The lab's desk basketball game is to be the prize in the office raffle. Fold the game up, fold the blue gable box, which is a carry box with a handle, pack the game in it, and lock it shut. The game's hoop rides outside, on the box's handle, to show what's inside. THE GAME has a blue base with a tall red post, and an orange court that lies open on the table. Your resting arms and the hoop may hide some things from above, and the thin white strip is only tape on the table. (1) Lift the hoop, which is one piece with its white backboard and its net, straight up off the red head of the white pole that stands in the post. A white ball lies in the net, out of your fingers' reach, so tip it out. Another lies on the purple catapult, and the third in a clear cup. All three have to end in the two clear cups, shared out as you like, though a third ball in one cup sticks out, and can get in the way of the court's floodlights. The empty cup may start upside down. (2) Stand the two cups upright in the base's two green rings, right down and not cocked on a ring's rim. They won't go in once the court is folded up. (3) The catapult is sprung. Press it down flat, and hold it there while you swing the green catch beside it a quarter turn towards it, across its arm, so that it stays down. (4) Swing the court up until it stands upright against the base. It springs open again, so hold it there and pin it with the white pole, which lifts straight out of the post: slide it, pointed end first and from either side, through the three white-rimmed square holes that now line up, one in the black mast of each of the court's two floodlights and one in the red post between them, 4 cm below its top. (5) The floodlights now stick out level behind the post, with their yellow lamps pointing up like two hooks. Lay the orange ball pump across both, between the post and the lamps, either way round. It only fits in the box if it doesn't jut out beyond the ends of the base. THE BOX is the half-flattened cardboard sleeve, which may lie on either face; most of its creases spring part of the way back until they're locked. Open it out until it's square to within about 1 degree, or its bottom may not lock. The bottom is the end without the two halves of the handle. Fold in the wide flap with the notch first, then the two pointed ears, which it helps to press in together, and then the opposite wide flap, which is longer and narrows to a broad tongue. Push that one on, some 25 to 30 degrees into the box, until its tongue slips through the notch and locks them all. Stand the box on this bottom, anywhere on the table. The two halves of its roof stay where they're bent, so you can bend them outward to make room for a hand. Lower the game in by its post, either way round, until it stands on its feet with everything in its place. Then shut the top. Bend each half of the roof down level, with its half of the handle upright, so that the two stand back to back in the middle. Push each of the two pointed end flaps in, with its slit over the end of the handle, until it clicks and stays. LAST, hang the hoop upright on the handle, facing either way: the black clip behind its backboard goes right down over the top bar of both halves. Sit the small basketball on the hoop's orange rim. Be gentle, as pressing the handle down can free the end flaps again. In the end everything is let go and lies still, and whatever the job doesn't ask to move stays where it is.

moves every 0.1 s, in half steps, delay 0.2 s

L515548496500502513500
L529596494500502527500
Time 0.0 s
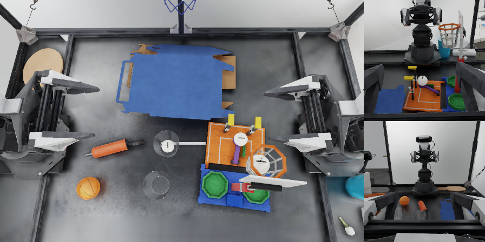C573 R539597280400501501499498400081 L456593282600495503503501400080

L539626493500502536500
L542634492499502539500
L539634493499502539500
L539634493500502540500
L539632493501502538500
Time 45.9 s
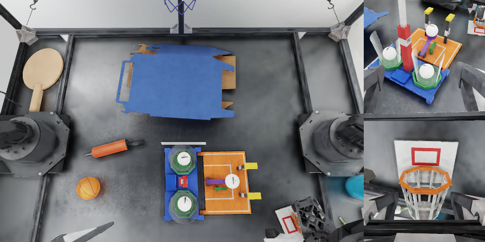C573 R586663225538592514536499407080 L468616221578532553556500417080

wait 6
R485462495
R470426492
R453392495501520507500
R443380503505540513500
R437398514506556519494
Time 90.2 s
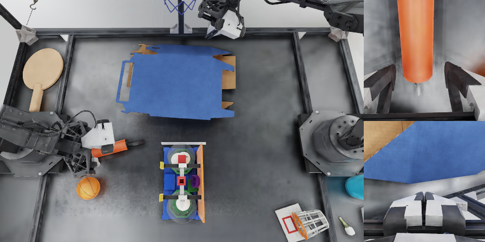C573 R520663375459591493591541490000 L430669274507600504528502404042

L498500499500500500486
L500500500500500500486
L500500500500500500486
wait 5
L500462500
L501424498
L512384493499494497490
L525362486499488497490
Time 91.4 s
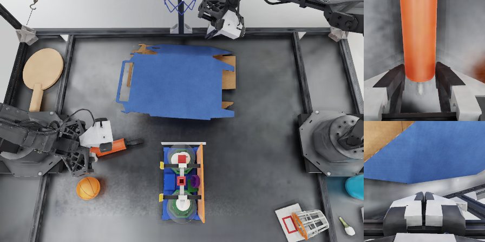C573 R520663375459591493591541490000 L428665274506600505529503404033

L534352481499480497490
L538350476499476497490
L553356468499468497490
L566362461501460498490
L588386447501452498490
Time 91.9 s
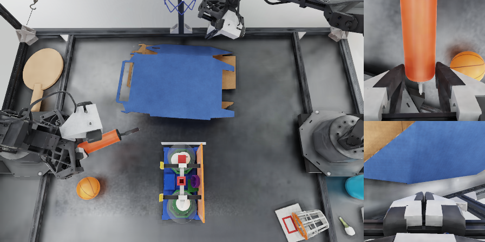C573 R520663375459591493591541490000 L434635271506600505546502411033

L604406438502448496490
L619436429502448496490
L626456424502448496490
L629480423501446498490
L627490422502446496490
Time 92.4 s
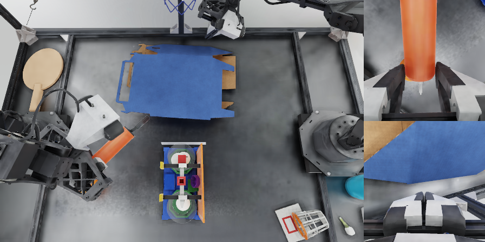C573 R520663375459591493591541490000 L456619258502600508579503438033

L625502423502442496490
L622506424500438496490
L607514432500436496490
L594518439500434496490
L555504460500458496490
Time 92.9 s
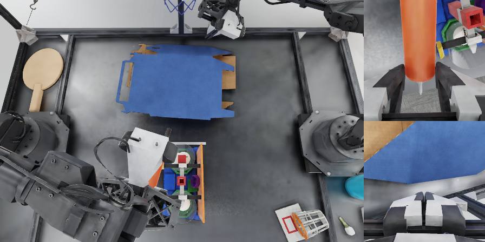C573 R520663375459591493591541490000 L485624241496599509599505489033

L524488478498484495490
L506476487498498495490
L504474493498500495490
L502476492498500495490
L501474494498500495490
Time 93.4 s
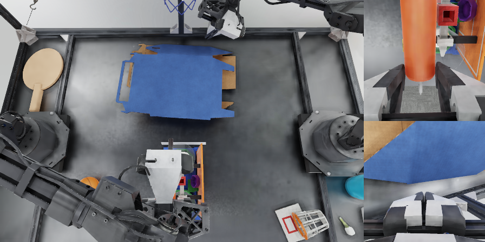C573 R520663375459591493591541490000 L490627238495599510600505502033

L499478493
L499482497
L500486500
L499488502
L499490502
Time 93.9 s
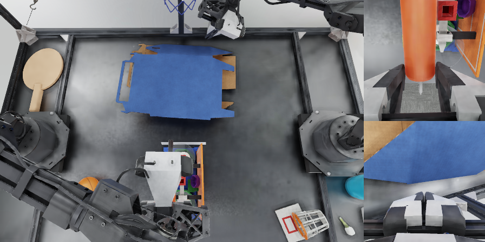C573 R520663375459591493591541490000 L490625237496599509600504502033

L500494500
hold
hold
hold
hold
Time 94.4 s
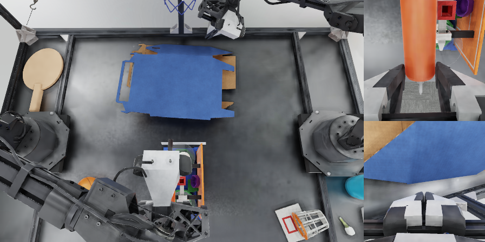C573 R520663375459591493591541490000 L490624237497600509600503502033

L502506501499502497490
L503512499498504495490
L502530501
L497548501
L495550502
L495548502
L497536501
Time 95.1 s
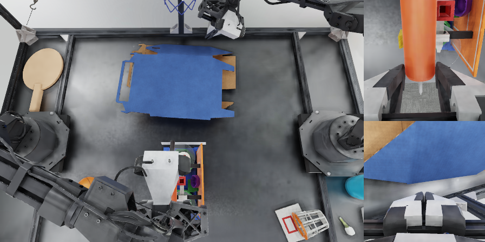C573 R520663375459591493591541490000 L491629237500600508600500501033

L496530503
L496526503
L496526503
L496522503
L496518503
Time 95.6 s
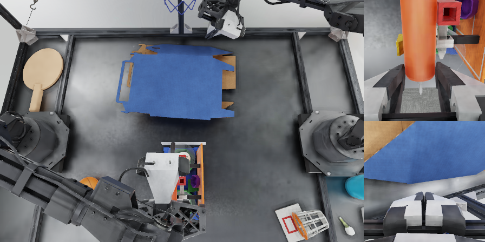C573 R520663375459591493591541490000 L491633237500600508600500501033

L496514503
L498514504
L496514503501500503514
L496514503501500503510
L496512503501500503507
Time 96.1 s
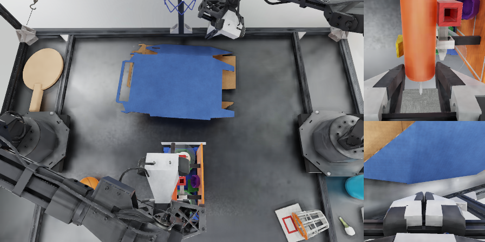C573 R520663375459591493591541490000 L491634237500600508600500501035

L497508501
L500506500
hold
L501504503
L499504502
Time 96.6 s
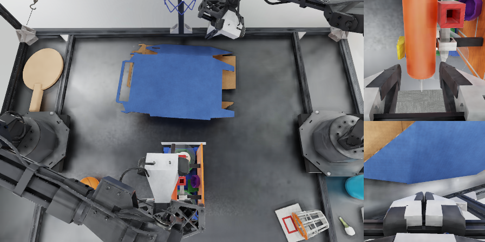C573 R520663375459591493591541490000 L490635237500600508600500501042

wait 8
L502466501500500500514
L501432498500500500514
L505422503499500497510
L507430504
L506452505
L507468508498502495500
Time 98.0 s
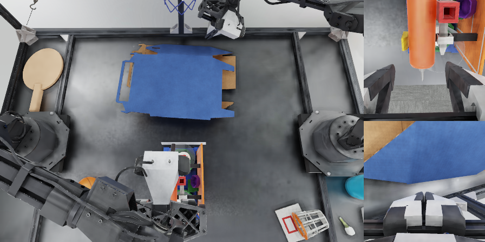C573 R520663375459591493591541490000 L490625237498600509600502500057

L509482513496502494492
L511484514497500492492
L521484544495502487486
L527486567494504481490
L536482586494502477486
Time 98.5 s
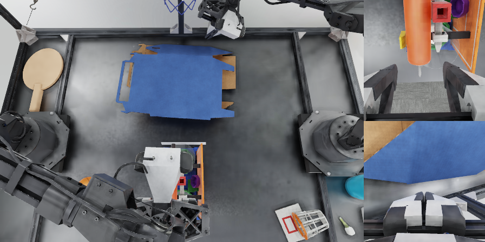C573 R520663375459591493591541490000 L492624239501600508600500498046

L537480592495502478490
L536480589496502480486
L534480586497502483490
L534482586498502481486
L535484588498502481490
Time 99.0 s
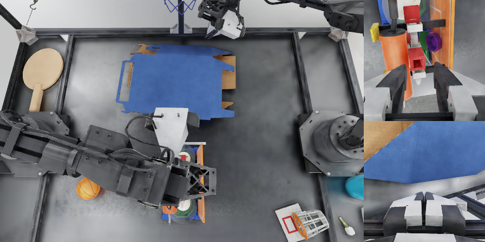C573 R520663375459591493591541490000 L500623259514599504599486495022

L536488586498502481488
L536492586500500482492
L536510589503502481489
L538524590503502479493
L536558586504502478500
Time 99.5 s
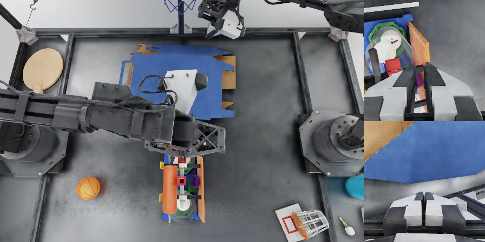C573 R520663375459591493591541490000 L506625276524597504597477493000

L535590584505502476500
L526608562505502480500
L520614545505500485500
L511570523504502491500
L505530512
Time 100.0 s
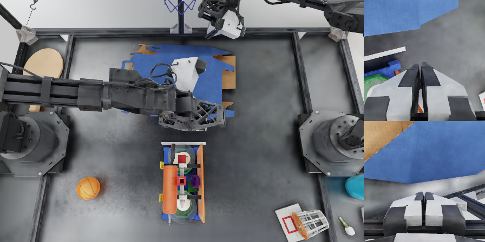C573 R520663375459591493591541490000 L512644291537592507593463491000

L505502509
L503500508
L504500506
L502500505
L500498504
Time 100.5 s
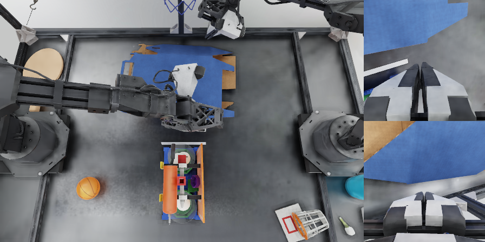C573 R520663375459591493591541490000 L513648292539592507592462489000

hold
hold
hold
hold
hold
